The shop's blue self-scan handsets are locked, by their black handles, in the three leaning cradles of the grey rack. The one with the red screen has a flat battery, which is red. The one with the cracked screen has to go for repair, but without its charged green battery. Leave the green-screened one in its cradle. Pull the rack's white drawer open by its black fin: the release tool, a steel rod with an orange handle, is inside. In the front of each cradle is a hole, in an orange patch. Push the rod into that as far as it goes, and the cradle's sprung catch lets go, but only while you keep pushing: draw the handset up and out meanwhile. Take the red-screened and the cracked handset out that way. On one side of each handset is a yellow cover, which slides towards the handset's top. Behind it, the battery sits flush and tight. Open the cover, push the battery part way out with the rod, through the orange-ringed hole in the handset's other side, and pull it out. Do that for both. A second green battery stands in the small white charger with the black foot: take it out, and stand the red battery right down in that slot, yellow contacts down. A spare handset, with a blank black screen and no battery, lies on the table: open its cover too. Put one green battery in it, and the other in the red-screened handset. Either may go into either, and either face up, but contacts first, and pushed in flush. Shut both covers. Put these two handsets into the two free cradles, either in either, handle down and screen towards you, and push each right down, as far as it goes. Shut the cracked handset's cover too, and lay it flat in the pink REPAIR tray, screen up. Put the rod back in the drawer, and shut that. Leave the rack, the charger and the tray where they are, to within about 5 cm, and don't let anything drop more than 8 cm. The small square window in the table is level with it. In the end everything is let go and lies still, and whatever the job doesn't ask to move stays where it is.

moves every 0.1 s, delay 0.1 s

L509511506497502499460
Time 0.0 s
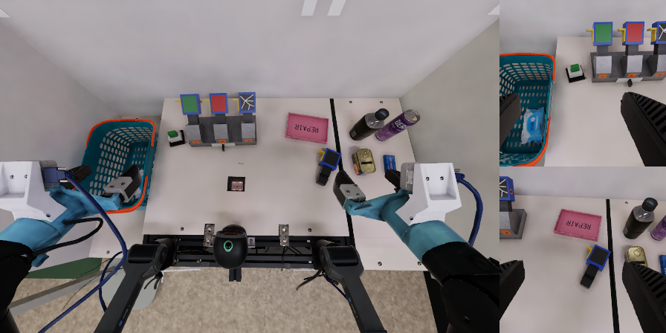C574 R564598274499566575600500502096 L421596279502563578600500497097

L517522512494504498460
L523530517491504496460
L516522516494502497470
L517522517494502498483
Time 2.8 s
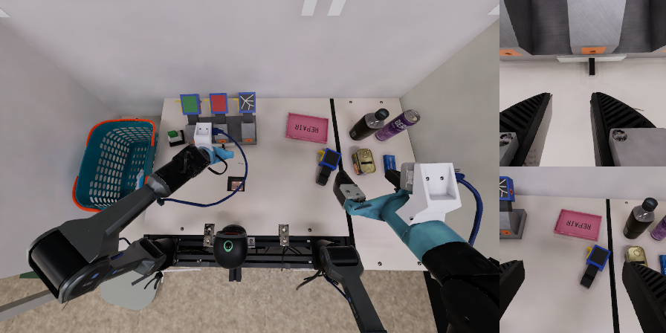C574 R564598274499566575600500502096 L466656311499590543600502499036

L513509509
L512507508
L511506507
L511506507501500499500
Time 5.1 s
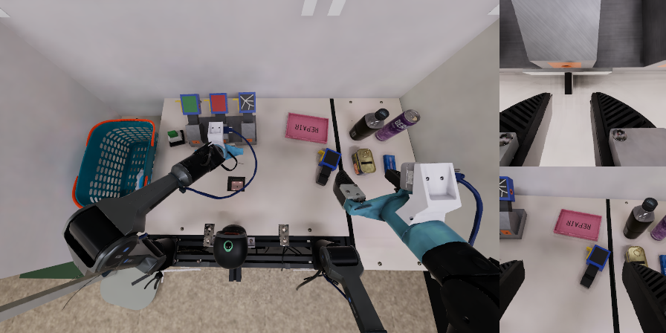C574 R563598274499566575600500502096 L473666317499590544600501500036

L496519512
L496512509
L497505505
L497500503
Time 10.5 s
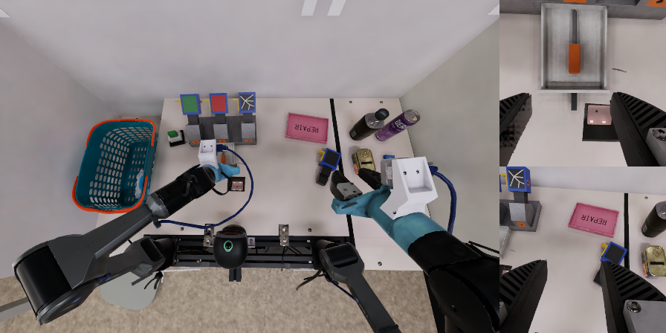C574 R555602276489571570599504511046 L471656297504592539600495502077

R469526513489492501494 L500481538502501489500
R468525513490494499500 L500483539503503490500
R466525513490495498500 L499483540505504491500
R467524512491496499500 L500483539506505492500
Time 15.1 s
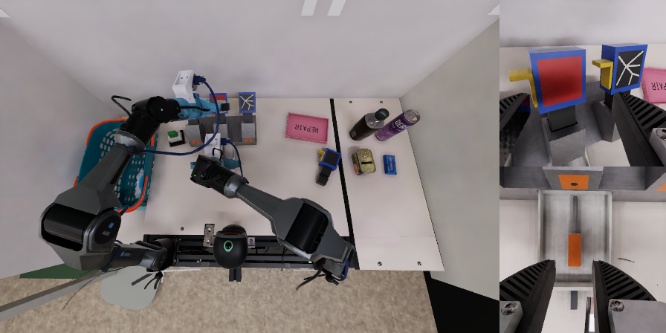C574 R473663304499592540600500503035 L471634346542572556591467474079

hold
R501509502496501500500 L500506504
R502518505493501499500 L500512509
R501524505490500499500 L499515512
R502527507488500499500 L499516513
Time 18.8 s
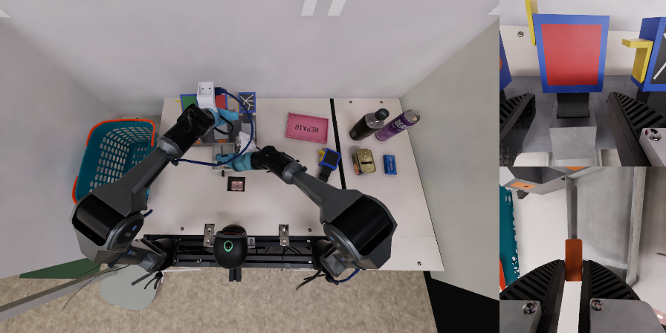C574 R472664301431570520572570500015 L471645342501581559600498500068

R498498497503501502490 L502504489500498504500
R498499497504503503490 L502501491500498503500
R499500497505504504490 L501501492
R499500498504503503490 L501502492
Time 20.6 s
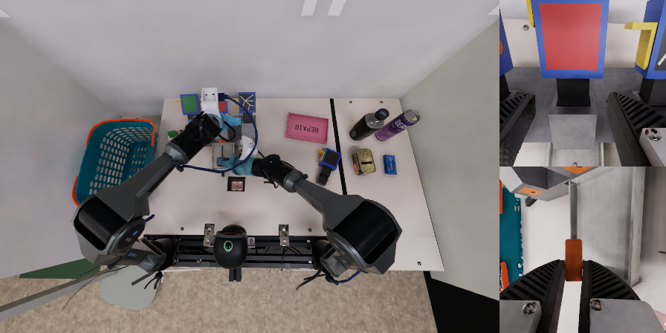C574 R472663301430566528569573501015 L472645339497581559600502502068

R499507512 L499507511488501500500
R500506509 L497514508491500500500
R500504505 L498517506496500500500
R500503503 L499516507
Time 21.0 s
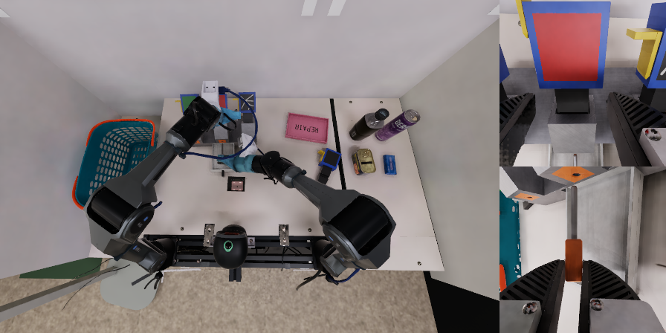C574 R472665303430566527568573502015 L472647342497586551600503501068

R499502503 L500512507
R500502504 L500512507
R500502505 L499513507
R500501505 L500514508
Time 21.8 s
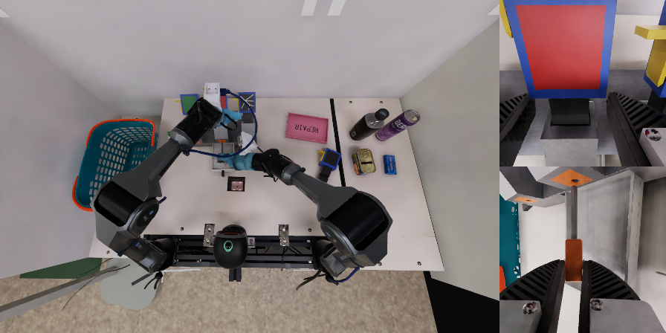C574 R472666305429566526568573502016 L472651344498586551600502501068

L500507503
L500507503
L499507503499499499460
L499506503499499499460
L500504502499500500460
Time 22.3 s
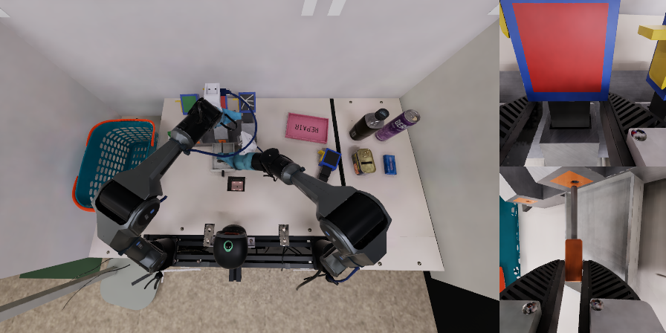C574 R471666305429566526568573502016 L472652345498586550600502501045

L501501501500500500464
L501500501500500500464
L500501501500500500464
hold
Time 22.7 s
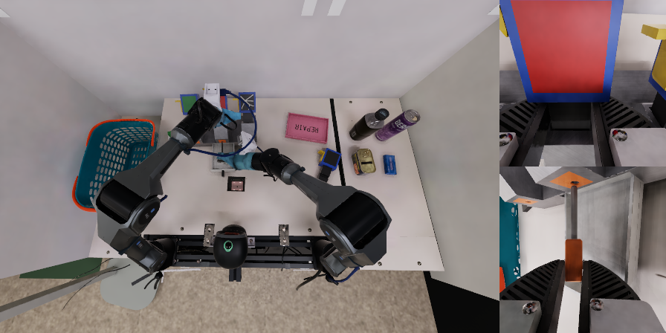C574 R472666306429566526568573502016 L471652345498587550600502501036

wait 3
R501499500
R502498501500501500490
R502499503
R501499504501502500490
R500499504
R500499505
R498500506
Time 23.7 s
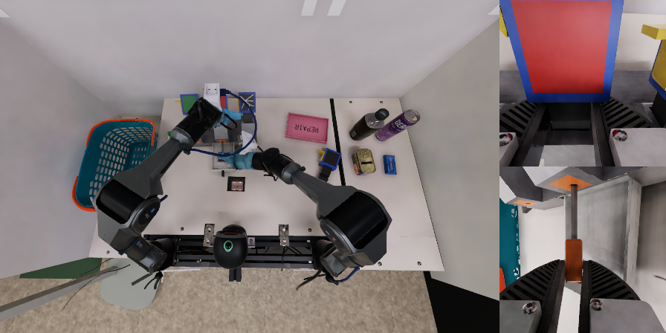C574 R472665306429565527568573502016 L471652345498587550600502501036

R497501506501502501490
R498501505
R498500504
R498500504
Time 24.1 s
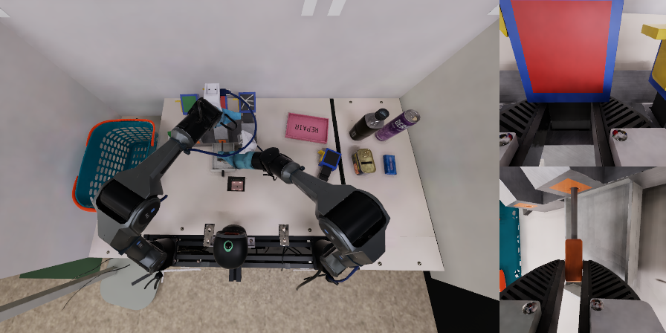C574 R471666307429565527568574501016 L471652345498587550600502501036

R499500504
R499500503
R499500503
R499500503
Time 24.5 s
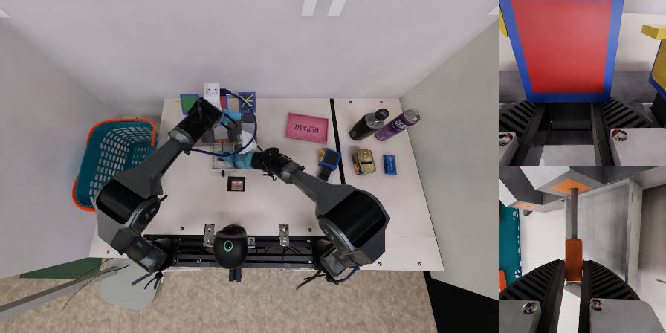C574 R471666308429565528568573502016 L471652345498587550600502501036

hold
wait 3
R501500503 L502500499502500500490
R501500507 L503499497504500500490
R500499510 L503500497504500500490
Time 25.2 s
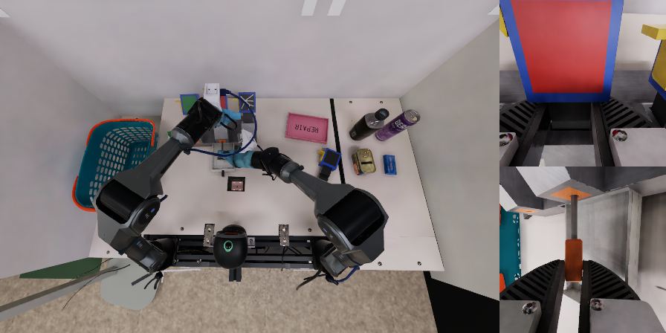C574 R471666308429565529568574501016 L471652345498586551600502501036

R501499511500500499490 L502500498503500500490
R502499511501500499490 L502500498
R502499510 L501500498
R503498511501501500490 L501500498
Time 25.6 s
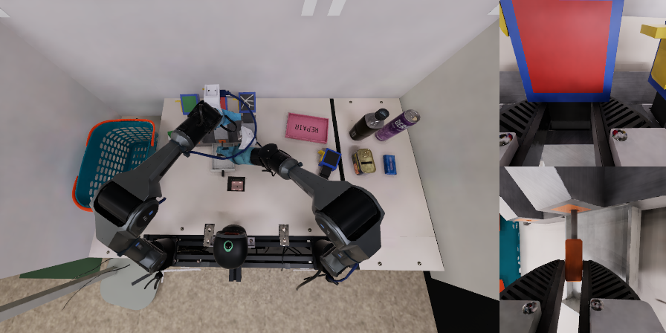C574 R471666312430565530568573501016 L471652345498585552600502502036

R503498512 L502500498
R503498511 L502500498
R503498510 L501500498
R503498509 L501500498
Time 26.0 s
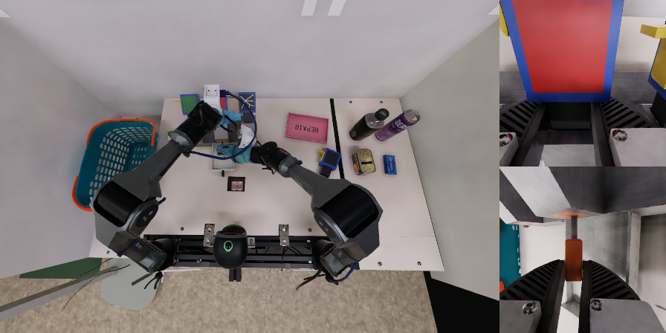C574 R471666313430565529568573501016 L471652345498585553600502502036

R503498508 L502500498
R503498507 L500501500
R503498506 L499501501
R503498504 L499497504502500501490
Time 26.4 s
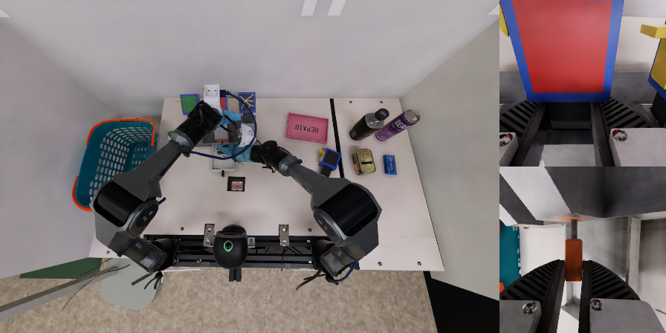C574 R471666314430565529568573501016 L471652345498585553600502502036

R502498503 L500493507503501501490
R502498502 L500489511504501501490
R502498502 L499485514506501501490
R502499502 L499486513506500500490
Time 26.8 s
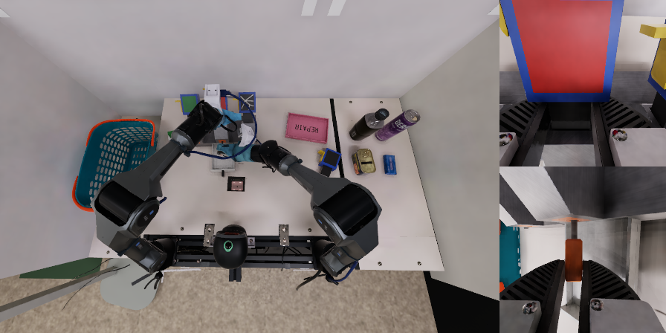C574 R471666314430565529568573501016 L472652345497585552600503501036

R502499502 L499487512506500499490
R499500498500500500490 L499488511505500500490
R497501494499498500490 L499488511505500500490
R497501490 L499488511505500500490
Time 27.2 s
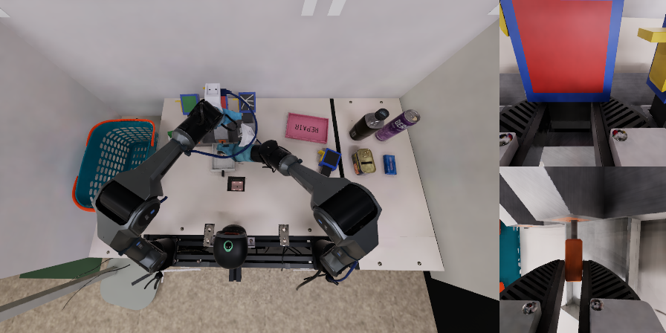C574 R471666314430565529568573501016 L472652345497585552600503501036

R498501488 L499488511506500499490
R498501485 L499488511506501499490
R497500483 L499489510505500499490
R497501483 L499489510506500499490
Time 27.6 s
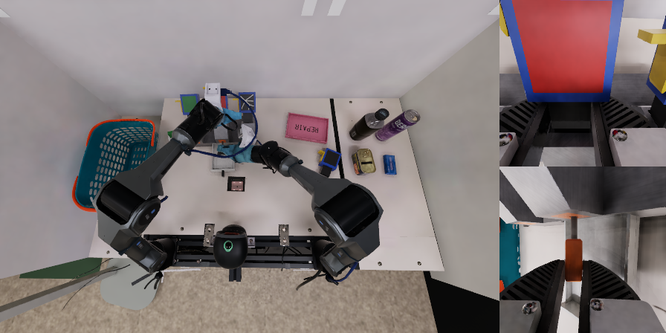C574 R471666312430565529568573502016 L472652345497585552600503501036

R497501482 L499489511506500499490
R497500483 L499489510505500499490
R497501486 L499489510505500499490
R497501488 L499489511506500499490
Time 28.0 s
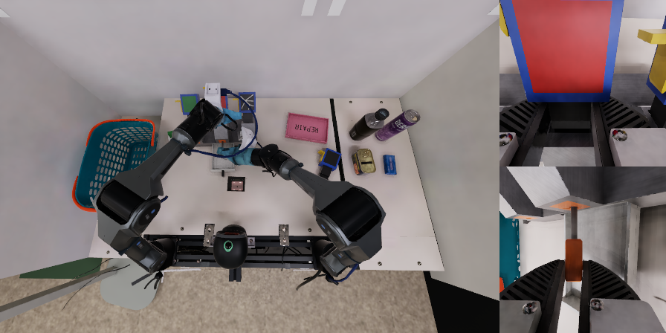C574 R471666311430565529568573502016 L472652345497585552600503501036

R496500489 L499489511506500499490
R496500489 L499489510505500499490
R497500489 L499489510505500499490
R497500491 L499489511506500499490
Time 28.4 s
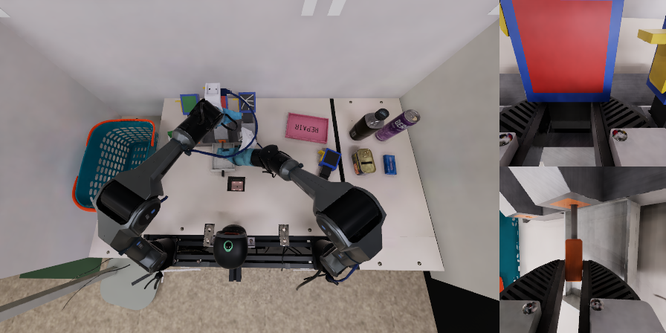C574 R471666310430565529569573502016 L472652345497585552600503501036

R497501493 L499489511506501499490
R497501495 L499489510506500499490
R498501497 L499489510505500499490
R498501497 L499489510505500499490
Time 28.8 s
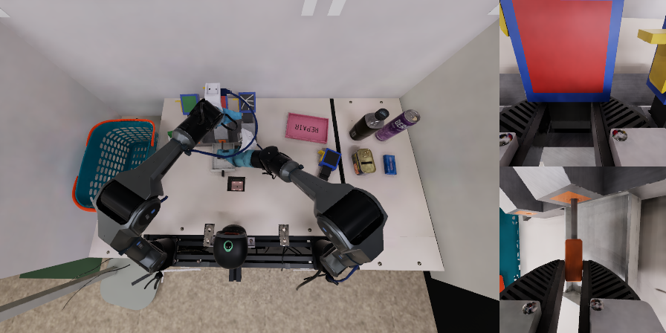C574 R471666309430565529568573501016 L472652345497585552600503501036

R498501498 L499489511506500499490
R499501498 L499489511506500499490
L499489510505500499490
L499489510505500499490
L499489510506501499490
L501492506505501499490
L502495501504500499490
L502498497503500498490
L502501493501500499490
L502501494
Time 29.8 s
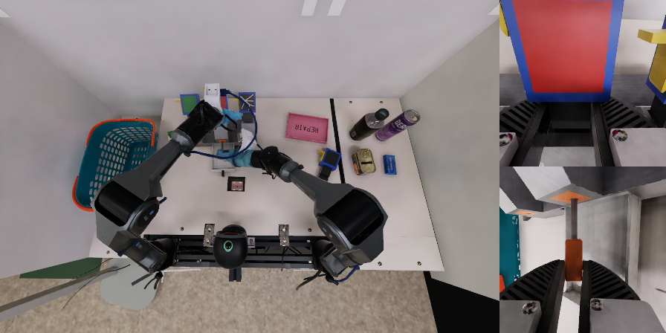C574 R471666309430565529568573501016 L472652345498584554600502502036

L502501495
R501500506 L501500495
R502500513501501500490 L501500495
R502500516 L501500495
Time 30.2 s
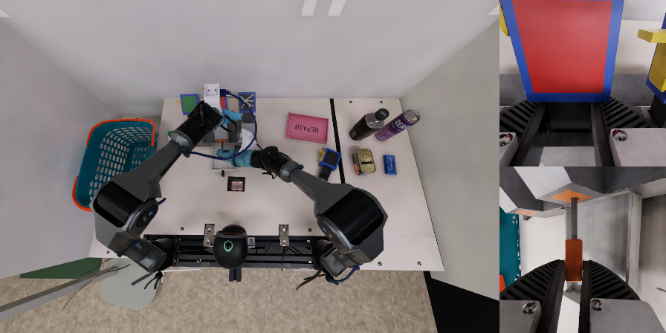C574 R471666309430565529568573501016 L472652345498584554600502502036

R503499518502502500490 L501501495
R503499518 L501501496
R504498518502503499490 L501500496
R504498515501503499490 L501500496
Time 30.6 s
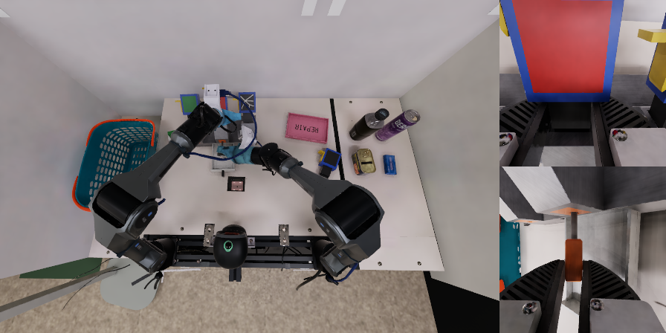C574 R471666313430565530568573501016 L472652345498584554600501502036

R504499512 L500500497
R504498512 L500500498
R504499512502502500490 L500499498
R504499512502502500490
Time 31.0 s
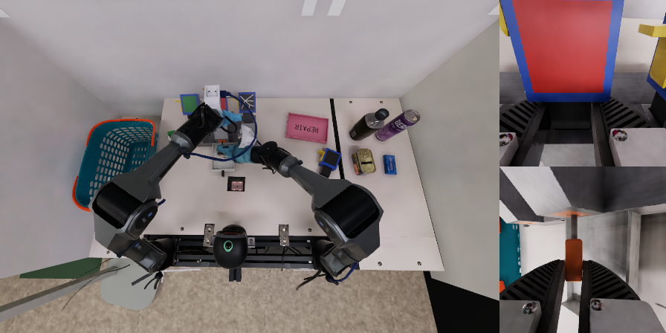C574 R471666312430565529568573501016 L472652345498584554600502502036

R504499512502502499490
R504498512502503500490
R503498509502503500490
R503499507 L499499501
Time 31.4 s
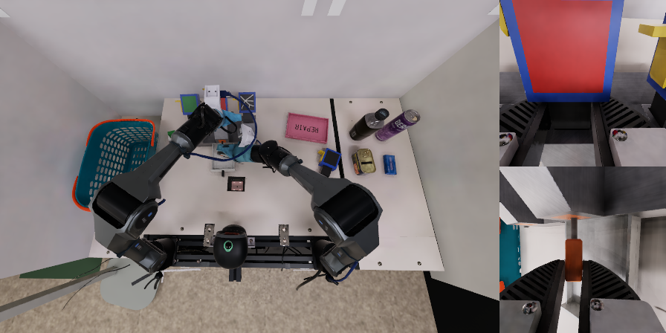C574 R471666313430565529568573501016 L472652345498584554600502502036

R503499506 L497499503
R503498506 L497495506502500500490
R503498505 L497491509
R502499504 L497488512504500500490
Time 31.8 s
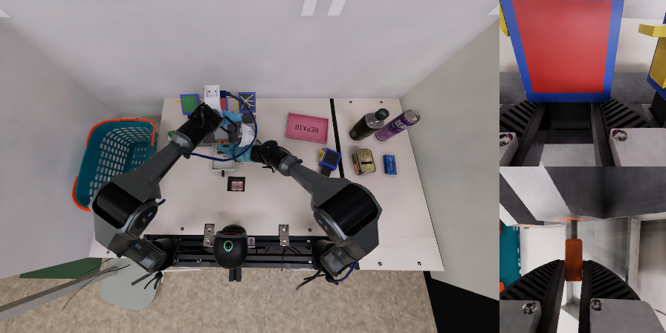C574 R471666314430565529568573502016 L472652345498584554600502502036

R502499504 L496484516505500500490
R502499504 L496484515505500500490
R502499504 L497485514505500500490
R499500498500499500490 L498486513505500500490
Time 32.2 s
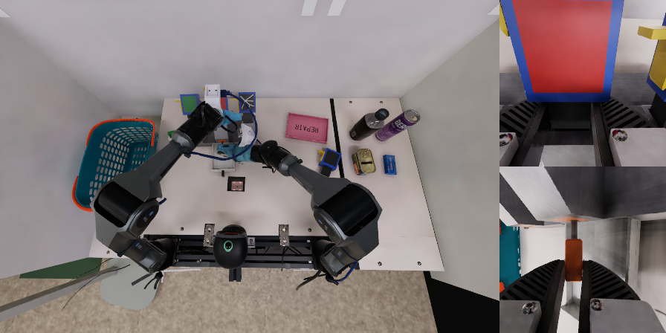C574 R471666314430565529568573502016 L472652345497584554600503502036

R497501493499498500490 L498486513505500499490
R497501493 L497486513505500499490
R497501490 L497487513505500500490
R497501487 L498488511504500499490
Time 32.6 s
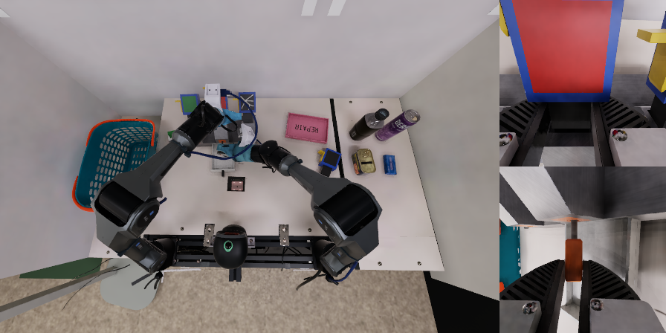C574 R471666314430565529568573501016 L472651346497584555600503501036

R497501484 L498491508503500499490
R497501481499497500490 L499494505
R497501480498497500490 L500498502
R497500479498497500490
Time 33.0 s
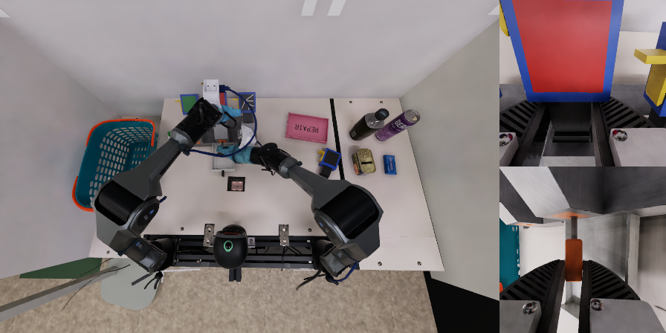C574 R471666312430565531568573501016 L471649348497582557600502502036

R497500481498497501490
R497501482498496501490
R496501484498496501490
R496501484498496501490
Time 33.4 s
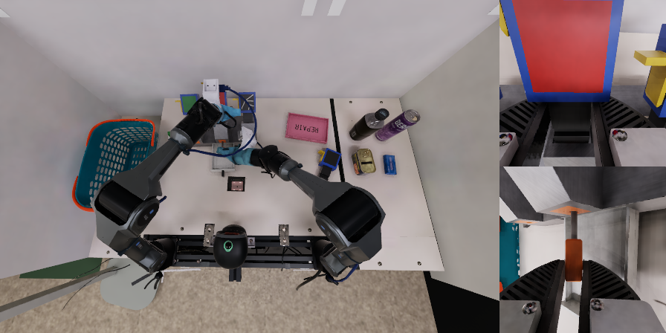C574 R471666312431565532568573501016 L471649348497582557600502502036

R496501484497496501490
R496501484497496501490
R496501486497496501490
R497501489498497500490
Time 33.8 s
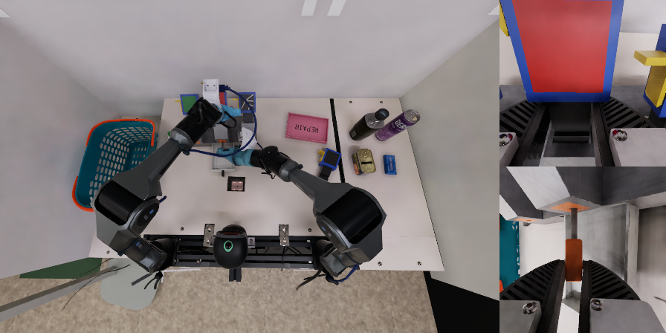C574 R472666311430565532568573501016 L471649348497582557600502502036

R497501491498497500490
R497501493
R497501494
R497501496
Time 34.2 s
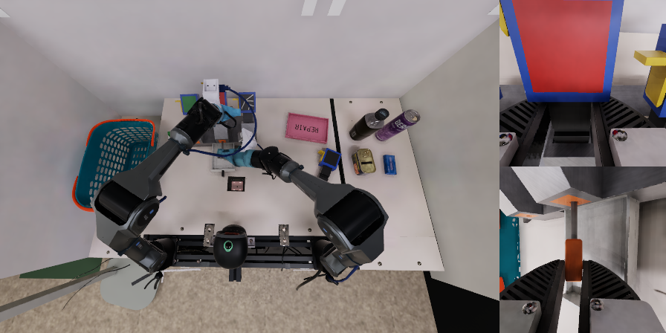C574 R472666309430565530568573501016 L471649348497582557600502502036

R497502497
R498502497
R498501497
R498501498
R498501498
R498501498
R498501499
hold
R500501491 L501494502503500500490
R500501482 L503489505505500500490
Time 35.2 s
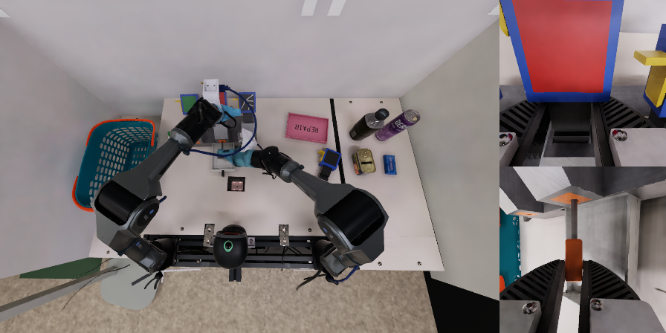C574 R472666309430565530568573501016 L471649348497582557600502502036

R500501475 L502483509510500500490
R500501473 L501477513514500500490
R501500483 L500468510514500500490
R503499495501503500490 L499462505511500500490
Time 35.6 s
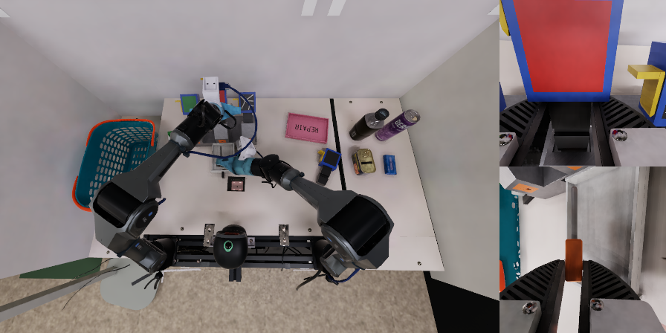C574 R471666301429565527568573503016 L471645351497577564600502502036

R504490493500503499490 L499460500509500500490
R505479489500503499490 L500459498508500500490
R505481492500503499490 L500469498506499500490
R505489499500503499490 L499479498504499500490
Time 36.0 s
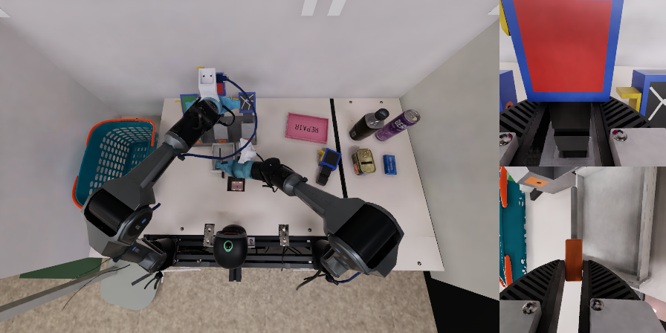C574 R470660297428564527567574503016 L472633353498570572600501501036

R505498503500504498490 L499489483499505503490
R504500504500504498490 L499494467495511505490
R504499506501504499490 L499497466495512505490
R511491495502499498490 L500501463494513505490
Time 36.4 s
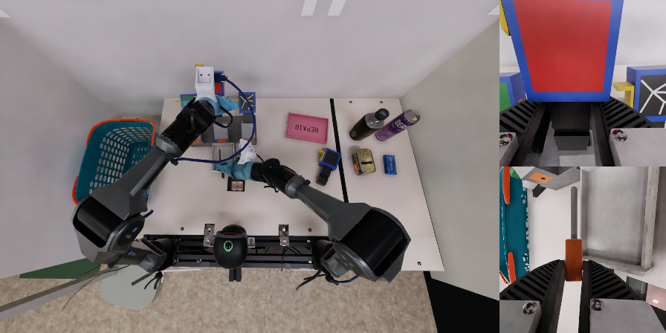C574 R471660296429565527568574502016 L471631348501570571600504495036

R517484482502494496490 L501504461493514505490
R517485477501493496490 L501504465494513504490
R518488470499491494490 L502506464494514503490
R519491466499490493490 L501509463494514503490
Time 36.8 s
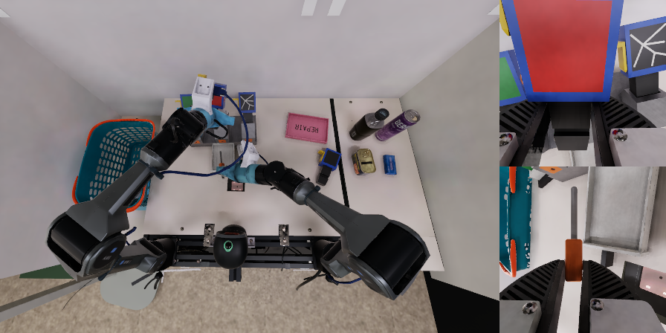C574 R474655291429566524570571508016 L470632337506576565598509480036

R519493468499491493490 L500510466494513503490
R519493466500490491490 L500511464494514503490
R520492465501489490490 L500512461494516503490
R517494470502491491490 L500510466495513503490
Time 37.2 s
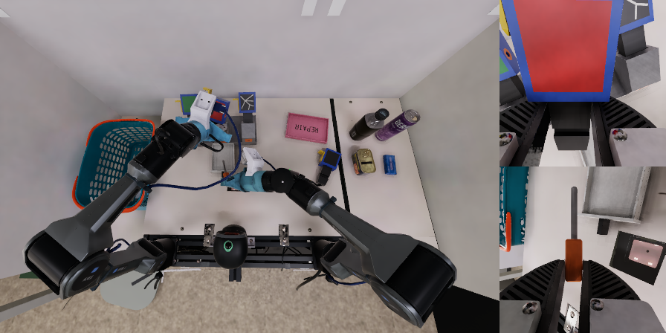C574 R480650279433572515574565519016 L470636324514581557592511461036

R517494471503491491490 L501510464495514502490
R517494471504491491490 L500511461495515501490
R515494475504493492490 L500511465496514500490
R515495476505493491490 L501512463496514500490
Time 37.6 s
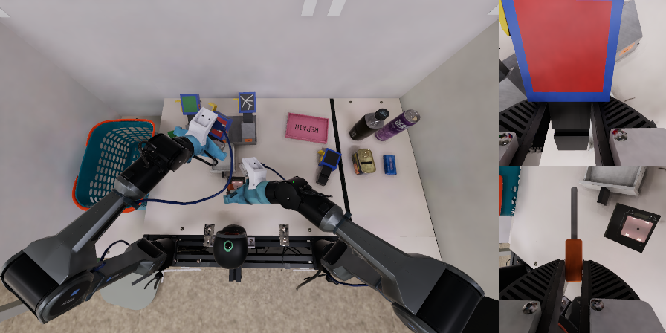C574 R484647270438577511577558529016 L469639314519584551584512448036

R515495476506492491490 L501512462496515500490
R514495479506493492490 L500511465496513500490
R514495479506493492490 L500512462496514499490
R514495479506493492490 L500513459497515499490
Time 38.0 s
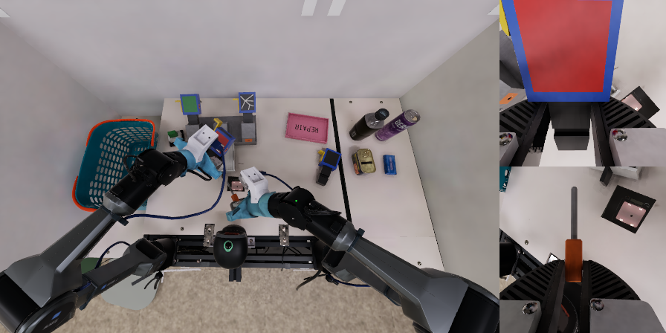C574 R489644261445583510578547542016 L468643301527586543573511432036

R512495481506494493490 L500512461497514498490
R508497489504497496490 L501512463498514498490
R504499497 L501511466498512498490
L501510469498511498490
